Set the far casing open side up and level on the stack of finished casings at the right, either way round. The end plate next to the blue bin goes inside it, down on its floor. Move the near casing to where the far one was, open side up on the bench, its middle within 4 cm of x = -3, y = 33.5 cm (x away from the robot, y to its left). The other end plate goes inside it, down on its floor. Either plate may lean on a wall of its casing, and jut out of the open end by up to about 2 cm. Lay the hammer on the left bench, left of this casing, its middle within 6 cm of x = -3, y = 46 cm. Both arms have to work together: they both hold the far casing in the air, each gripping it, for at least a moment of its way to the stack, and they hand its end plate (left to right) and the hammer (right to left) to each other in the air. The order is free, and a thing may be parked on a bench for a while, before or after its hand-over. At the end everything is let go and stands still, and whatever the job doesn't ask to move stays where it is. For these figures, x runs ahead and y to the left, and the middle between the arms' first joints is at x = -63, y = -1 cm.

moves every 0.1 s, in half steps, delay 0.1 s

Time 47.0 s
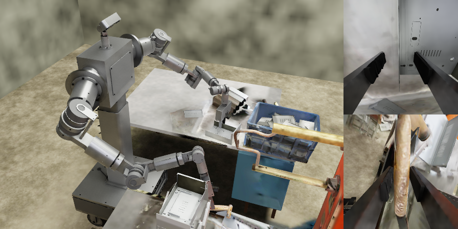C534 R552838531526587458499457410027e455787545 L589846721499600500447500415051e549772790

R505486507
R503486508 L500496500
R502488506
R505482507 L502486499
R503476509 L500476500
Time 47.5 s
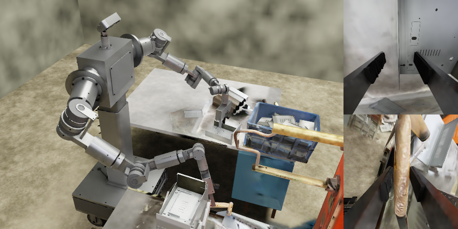C534 R552834533526587458499457410027e456785545 L589845721499600500446500416051e549772790

R504474511 L500472500
R507474512 L502472499
R505484507 L502484499
R503496501e500500511 L500494500
R500500500e498502511
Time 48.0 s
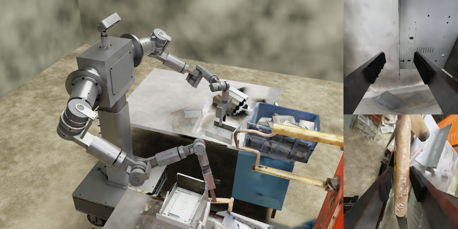C534 R553829535527587458499457410027e458783547 L589839721499600500446500416051e550770790

hold
hold
hold
hold
hold
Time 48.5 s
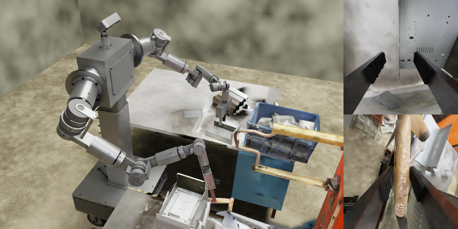C534 R553829535527587458499457410027e457784548 L589839721499600500447500415051e550770790

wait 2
R501498515500494500490e499502503
R499490551500482500490e492510507
R493482598501466497490e483520512
R479476642501450497490e474528516
R458474677500436500490e469532520
R433474703500426500490e465534521
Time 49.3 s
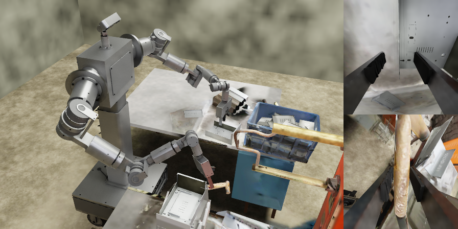C534 R550824560539587470526458413027e453788551 L589839721499600500447500415051e550770790

R403478712499420498490e461536521
R376482705497420499490e458534519
R364484683498424501490e463530520
R369488648498432501490e468524516
R388492607497448499490e474518510
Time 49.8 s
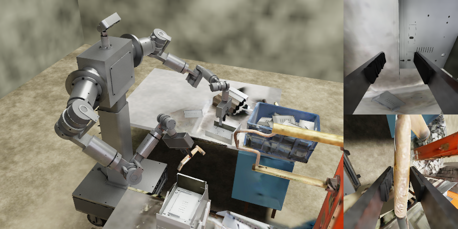C534 R517818616549587505580457458028e444797556 L589839721499600500447500415051e550770790

R431496561499470498490e485510505
R474498522500488500490e494504502
R494500502
hold
hold
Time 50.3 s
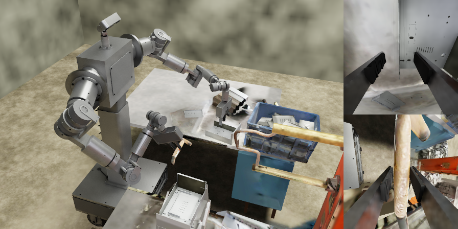C534 R508818624549587512585457470028e441799557 L589839721499600500447500415051e550770789

hold
L491494469495510498500e503498490
L460476385483538494500e506492459
L412450292469572490500e510484422
L354422238458596485500e510472394
L299402233455610482500e508462382
L370440354475564490500e504476428
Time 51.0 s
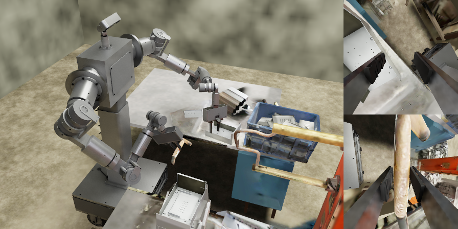C534 R508818624549587512585457470028e441799557 L564826674500596473408490463051e552766774

L357440382476560492500e499472432
L286420356467588486500e497460410
L291428389471580485500e492460414
L369458443482548492500e494474449
L451484482493518498500e498490482
